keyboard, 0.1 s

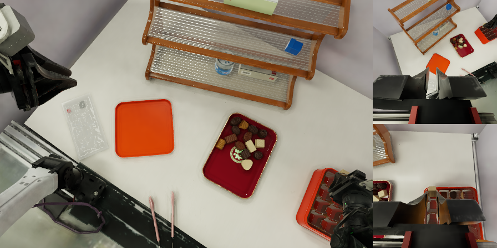R 435 660 37, 43 51 75, 87 0 -50, 21. L -210 390 199, 73 48 49, 56 -1 -83, 20. Camera 762, 1 96 27, 100 -1 0

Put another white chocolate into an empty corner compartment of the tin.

R> a1 f6 s1 x6 L> x1
